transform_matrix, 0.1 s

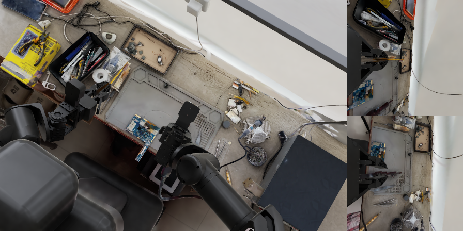R 342 -150 102, 32 7 -95, 4 -100 -6, 25. L 347 126 103, 77 -13 -62, -8 -99 10, 4. Camera 219 -201 1363, 12 7 -99, 50 -87 0
right matrix: 0.947 0.041 0.318 0.342 0.020 -0.997 0.069 -0.150 0.320 -0.059 -0.946 0.102; gripper: 0.025
left matrix: 0.630 -0.084 0.772 0.347 0.027 -0.991 -0.130 0.126 0.776 0.102 -0.622 0.103; gripper: 0.004

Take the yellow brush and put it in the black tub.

right matrix: 0.918 0.106 0.381 0.318 0.072 -0.992 0.101 -0.179 0.389 -0.065 -0.919 0.096; gripper: 0.026
left matrix: 0.635 -0.047 0.771 0.348 0.053 -0.993 -0.104 0.147 0.771 0.107 -0.628 0.103; gripper: 0.000
